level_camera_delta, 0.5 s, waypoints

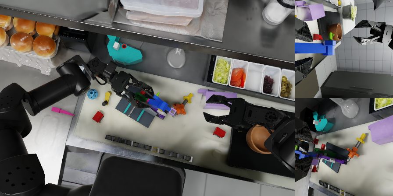R 206 829 169, -58 76 29, -25 17 -95, 34. L 16 907 206, 84 18 -51, -51 1 -86, 35. Camera 1110, 0 97 24, 100 0 0

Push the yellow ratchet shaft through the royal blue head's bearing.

R500500500500500500501 L471474459476482518499
